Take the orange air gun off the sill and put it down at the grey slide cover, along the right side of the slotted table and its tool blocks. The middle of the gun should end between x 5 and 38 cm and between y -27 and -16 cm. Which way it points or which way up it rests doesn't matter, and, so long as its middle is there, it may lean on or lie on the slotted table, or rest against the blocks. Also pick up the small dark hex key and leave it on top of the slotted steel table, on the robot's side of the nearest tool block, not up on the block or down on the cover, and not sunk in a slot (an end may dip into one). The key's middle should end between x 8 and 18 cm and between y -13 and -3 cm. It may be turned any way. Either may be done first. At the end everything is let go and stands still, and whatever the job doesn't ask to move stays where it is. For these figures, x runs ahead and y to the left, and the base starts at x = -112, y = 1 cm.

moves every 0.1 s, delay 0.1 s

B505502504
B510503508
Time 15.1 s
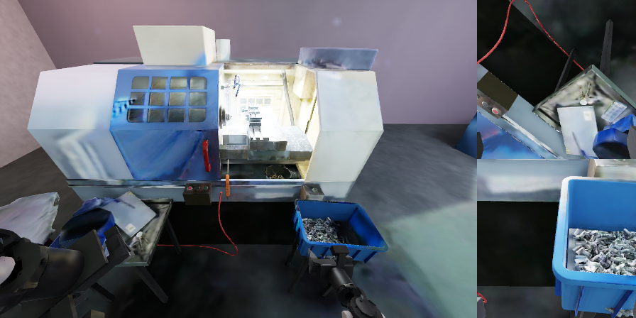C535 R577663330502537593600499499089e568651171 L435596288505594534427527437089e356580202 E500536

B514505511
B518506512
B519506513
B520506513
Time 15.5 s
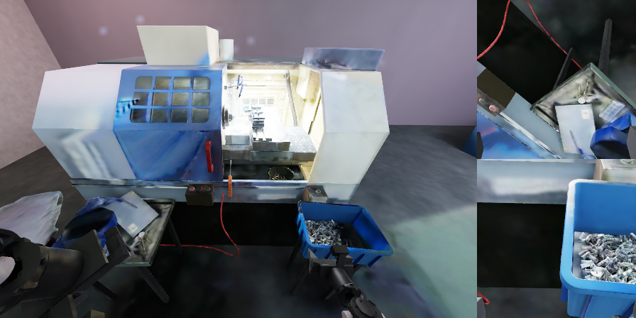C536 R577664326500537593600499501089e571652167 L436597281505594534429527435089e359581194 E500536

B520506513
B520507513
B519507513
B519507513
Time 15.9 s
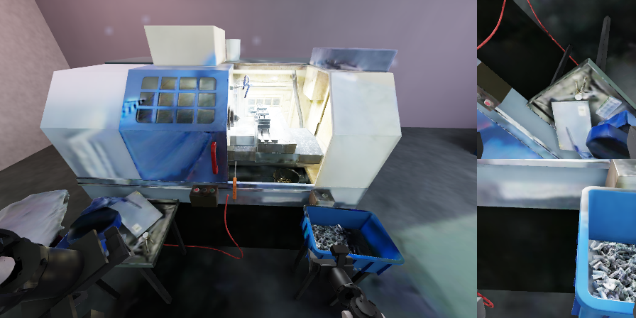C535 R578658326501537593600499499089e571647167 L438591284505594534428527436089e359575197 E500536

B519507513
B519507513
B520507513
B520506513
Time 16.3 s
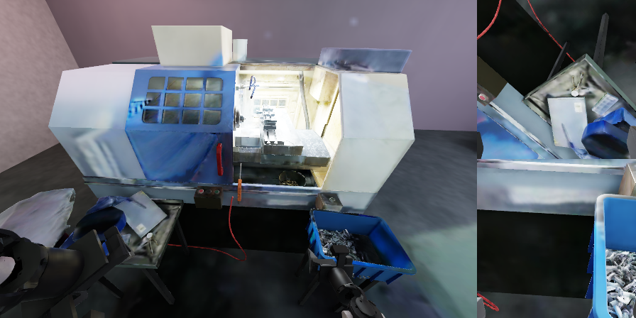C535 R579659327501537593600499500089e572647168 L438592284505594534428527436089e360576197 E500536

B520506513
B520506513
B519507513
B519507513
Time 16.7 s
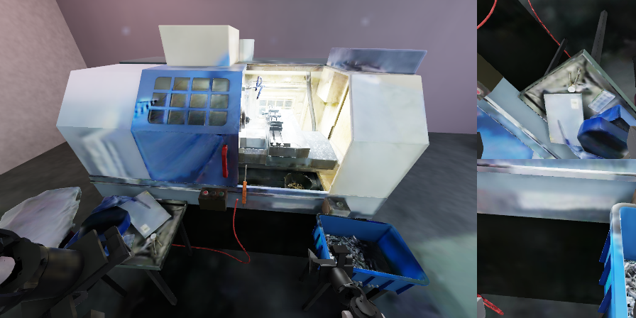C536 R578662322501537593600499500089e571650163 L437595279505594534428527436089e359579192 E500536

B519507513
B520507513
B520506513
B520506513
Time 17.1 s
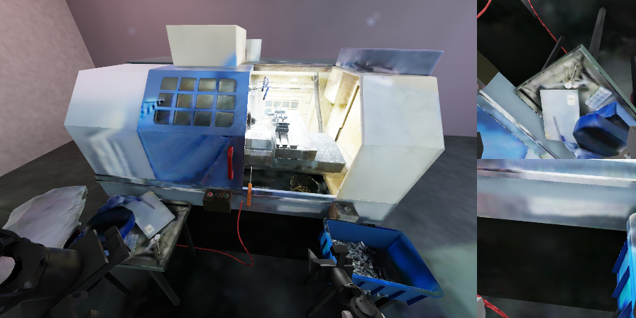C535 R577659326501537593600499500089e570647167 L436592282505594534428527436089e358576195 E500536

B520506513
B519506513
B519507513
B519507513
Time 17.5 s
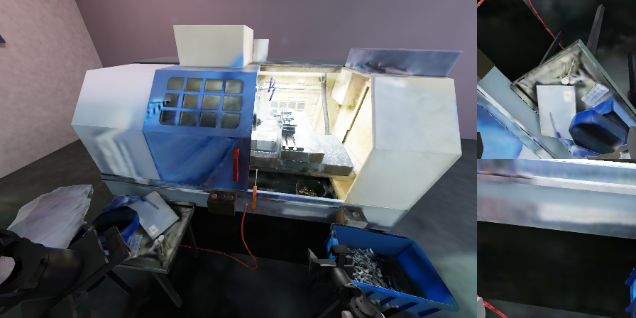C535 R582658323501537593600499500089e576646164 L442590280505594534428527436089e363575193 E500536

B520507512
B520507512
B520506513
B520506513
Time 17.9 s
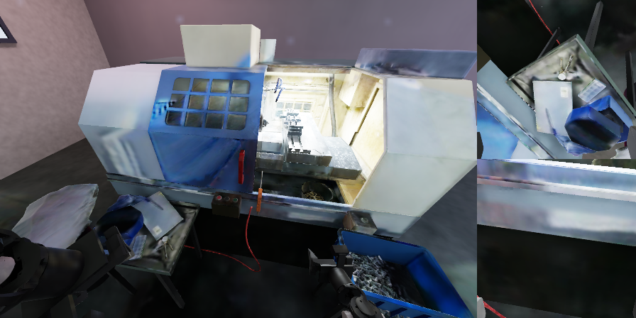C535 R579657328500537593600499501089e573645169 L439589284505594534429527435089e361574196 E500536

B520506513
B519506513
B519507513
B519507513
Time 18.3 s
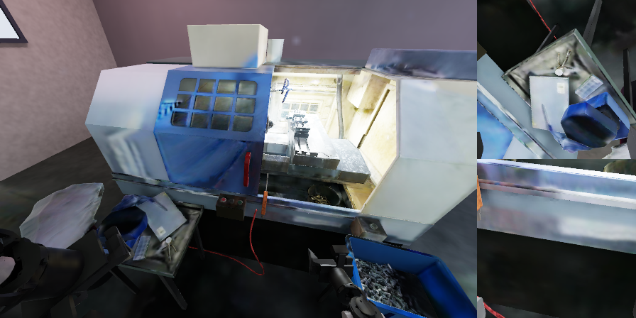C535 R580658327501537593600499500089e573646168 L440590284505594534428527436089e361575197 E500536

B520507513
B520506513
B520506513
B520506513
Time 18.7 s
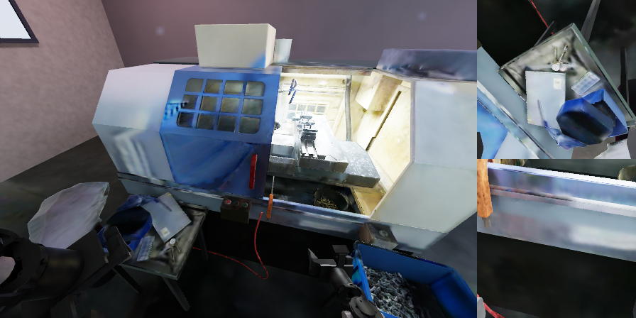C535 R577660326502537593600499499089e569648168 L436592285505594534427527437089e357577199 E500536

B520506513
B520506513
B520506513
B519507513
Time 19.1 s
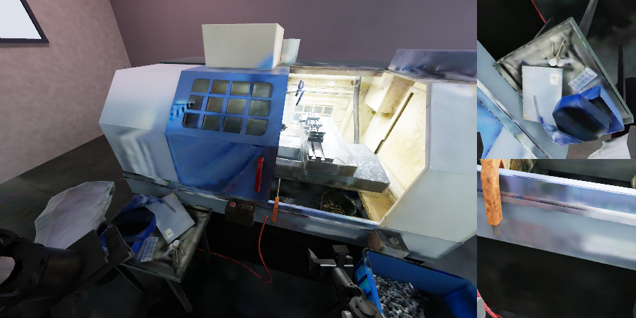C536 R579659327501537593600499499089e571647168 L438591285505594534428527436089e359576199 E500536

B519507513
B519507513
B520506513
B520506513
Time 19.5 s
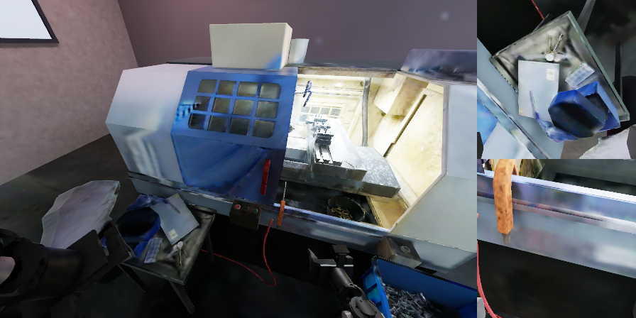C536 R577659326500537593600499500089e570648167 L436592282505594534428527436089e358576195 E500536

B520506513
B520506513
B520506512
B520506512
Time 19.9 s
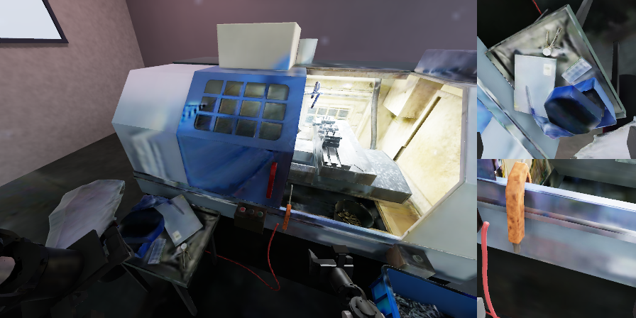C536 R577661327500537593600499500089e571649168 L437594283505594534428527435089e359578195 E500536

B520506513
B520506513
B520506513
B519506513
